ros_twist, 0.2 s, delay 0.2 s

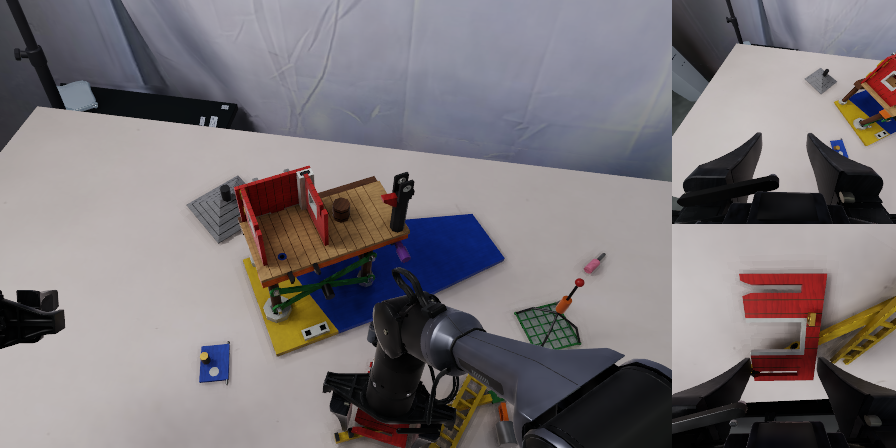R 194 -81 27, -23 4 -97, -13 -99 -2, 85. L 212 347 214, 70 11 -71, 16 -99 0, 58. Camera -16 -55 734, 60 10 -79, 16 -99 0

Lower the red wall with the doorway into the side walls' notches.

right_twist: {linear: {x: 0.000, y: 0.002, z: -0.002}, angular: {x: 0.00, y: -0.01, z: 0.01}}
right_gripper: {position: 0.031}
left_twist: {linear: {x: 0.000, y: 0.000, z: 0.000}, angular: {x: 0.00, y: 0.00, z: 0.00}}
left_gripper: {position: 0.058}
